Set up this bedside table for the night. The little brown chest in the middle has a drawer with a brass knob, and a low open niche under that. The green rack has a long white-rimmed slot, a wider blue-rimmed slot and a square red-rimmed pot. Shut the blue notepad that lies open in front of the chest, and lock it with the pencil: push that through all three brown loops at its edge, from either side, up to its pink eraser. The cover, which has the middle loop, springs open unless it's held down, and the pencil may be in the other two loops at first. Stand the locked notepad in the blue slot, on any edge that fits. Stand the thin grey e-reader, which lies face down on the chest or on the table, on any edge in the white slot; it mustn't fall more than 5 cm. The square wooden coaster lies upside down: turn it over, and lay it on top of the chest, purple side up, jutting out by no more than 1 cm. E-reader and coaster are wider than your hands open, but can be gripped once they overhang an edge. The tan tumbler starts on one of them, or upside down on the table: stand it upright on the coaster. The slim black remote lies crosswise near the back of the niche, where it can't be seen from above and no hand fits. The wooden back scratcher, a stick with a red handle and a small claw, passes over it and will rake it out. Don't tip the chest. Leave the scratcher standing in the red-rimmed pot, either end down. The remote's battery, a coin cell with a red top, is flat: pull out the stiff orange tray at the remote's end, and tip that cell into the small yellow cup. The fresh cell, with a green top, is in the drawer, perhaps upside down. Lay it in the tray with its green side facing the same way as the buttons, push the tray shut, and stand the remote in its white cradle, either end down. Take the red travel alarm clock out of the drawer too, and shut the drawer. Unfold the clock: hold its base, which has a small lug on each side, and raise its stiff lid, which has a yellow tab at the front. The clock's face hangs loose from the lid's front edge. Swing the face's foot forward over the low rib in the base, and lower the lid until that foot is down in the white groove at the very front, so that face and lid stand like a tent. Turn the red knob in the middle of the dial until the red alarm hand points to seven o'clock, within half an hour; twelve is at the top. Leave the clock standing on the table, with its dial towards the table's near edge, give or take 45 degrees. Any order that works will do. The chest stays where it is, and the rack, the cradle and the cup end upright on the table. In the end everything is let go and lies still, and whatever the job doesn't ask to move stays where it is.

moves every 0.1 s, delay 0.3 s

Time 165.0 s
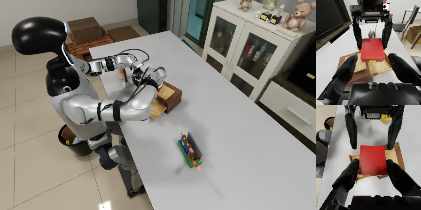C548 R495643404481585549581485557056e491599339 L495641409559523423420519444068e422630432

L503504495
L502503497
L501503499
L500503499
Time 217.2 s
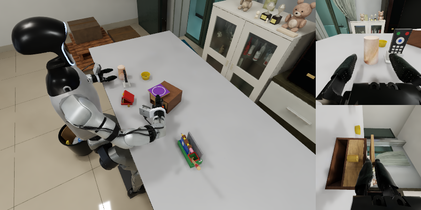C548 R505654407496501600498400501007e478633332 L436666470588500548548504412072e396646404

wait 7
R500503500
R500506500
R500507500
R497510501
R497510501
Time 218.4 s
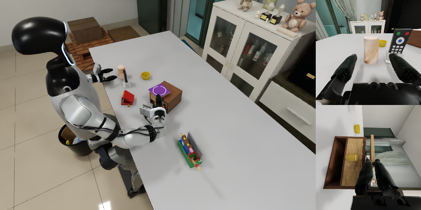C548 R505654407497500600498400500007e478633332 L436666470588500548548504412072e396646404

R497510501
R498510500
R498510500
R497511500
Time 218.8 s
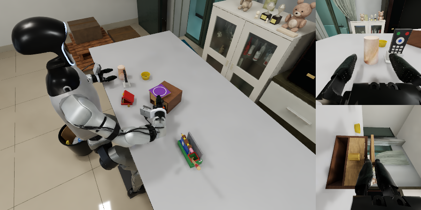C548 R506656407497500600498400500007e479633334 L436666470588500548548504412072e396646404

R497509500
R497507500
R497506500
R497506500
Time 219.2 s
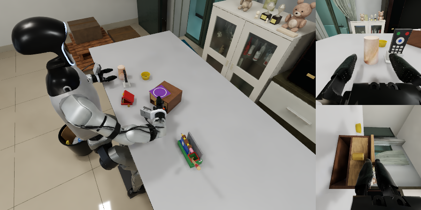C548 R506657407497499600498400499007e479633335 L436666470588500548548504412072e396646404

R497506500
R497506500
R497506500
R500500500500500500493
R500500500
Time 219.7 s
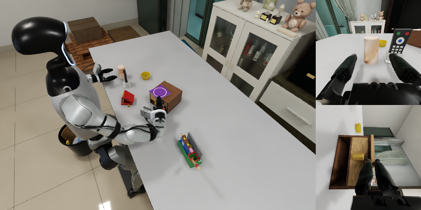C548 R506657407497499600497400499007e479632336 L436666470588500548548504412072e396646404

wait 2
R500501500500500500514
R500501500500500500508
R500500500500500500505
R500498500
R500497500
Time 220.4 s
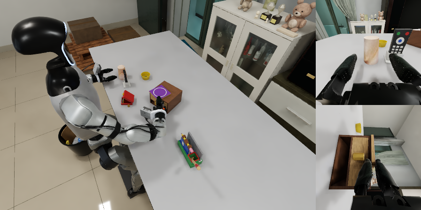C548 R506657407497499600497400499009e479632336 L436666470588500548548504412072e396646404

R500498500
R500498500
R501499487
R502499474
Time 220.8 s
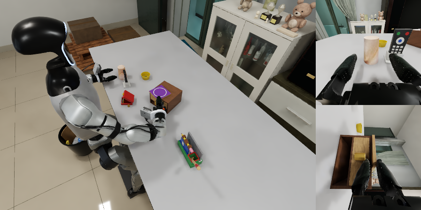C548 R506658407497500600496400500014e479632335 L436666470588500548548504412072e396646404

R499498477504506514500
R495497489507512527500
R493493501511517536500
R497487505513519538500
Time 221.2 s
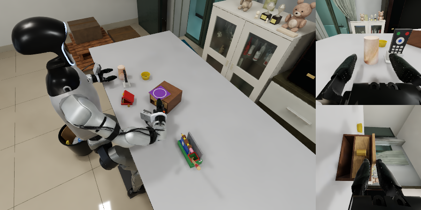C548 R506659402498500600498400500014e477634332 L436666470588500548548504412072e396646404

R500487506513520538504
R500489505512520539500
R499492505511520539507
R497494505511520540505
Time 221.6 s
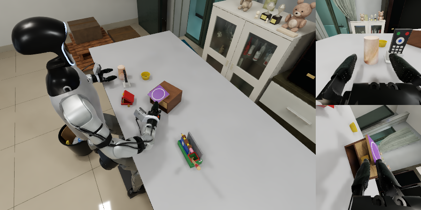C548 R502660401518496598539409489015e466642325 L436666470588500548548504412072e396646404

R496496505510519540511
R495498505509519540509
R496499504506511526514e474504515 Le501500500
R496500502502505512510e490501505 Le501500500
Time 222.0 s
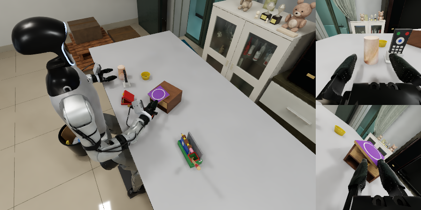C548 R501659402541498591568434468022e452648325 L436666470588500548548504412072e396646404

R494501503503506516505
R493500504503506515500e490500506 Le501500500
R492499505503503511500e495500503 Le501500500
R494501503e504500494 Le500500500
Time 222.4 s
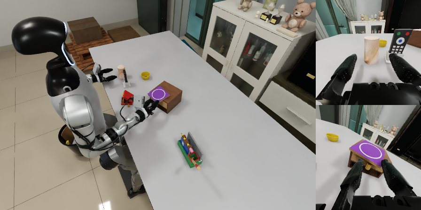C548 R500658403556509582579464450039e442649329 L436666470588500548548504412072e396646404

R494500504e505499494 Le500500500
R494499504e506499494 Le500500500
R494499504e506499494 Le500500500
R495498503e508499493 Le500500500
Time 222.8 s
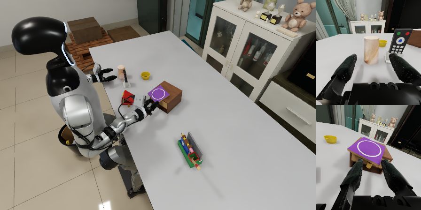C548 R500659403559514579579474445039e441649330 L436666470588500548548504412072e396646404

R495499504504506514500
R496500502504507514500e497501506 Le500500500
R498501501502505510500e500500502 Le500500500
R499504498e509499493 Le500500500
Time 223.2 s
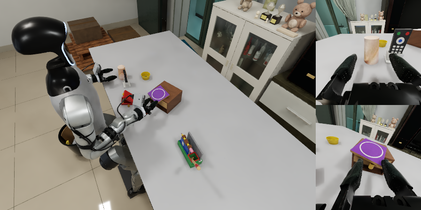C548 R499658404558513580580475446039e443649328 L436666470588500548548504412072e396646404

R499502500e510499493 Le500500500
R500502503501503508500
R501502503502503508500e505500504 Le500500500
R501501502501503505500e506500501 Le500500500
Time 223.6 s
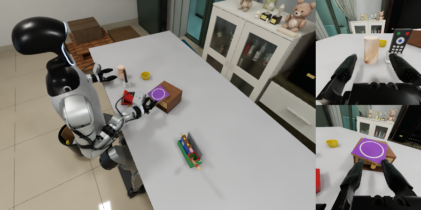C548 R498658404561518577579486440039e443649329 L436666470588500548548504412072e396646404

R501501499e510499494 Le500500500
R501502503501503507500
R504502507501503507500
R509501510500502505500
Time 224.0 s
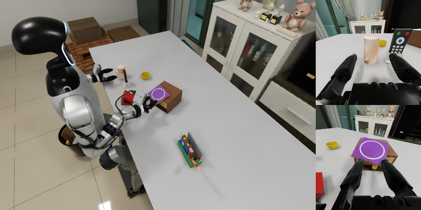C548 R498658405562520576578492438039e444649330 L436666470588500548548504412072e396646404

R513503509
R513505509
R508505505
R505507500
